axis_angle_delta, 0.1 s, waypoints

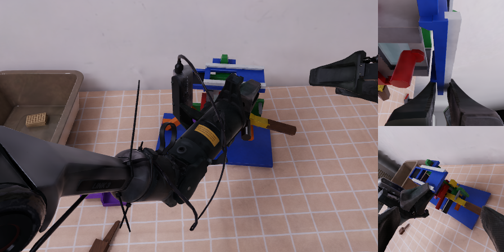R 392 -197 232, 51 73 -45, 45 -67 -58, 100. L 432 -82 185, 79 -61 0, -2 -2 100, 15. Camera 14 18 543, 68 2 -73, -1 -100 -3

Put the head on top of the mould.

right position: 0.0 0.0 0.0; rotation: -0.94 -0.33 -0.07 0.7; gripper: 10.0
left position: 0.1 0.1 -0.6; rotation: -0.55 0.66 0.51 0.4; gripper: 0.0
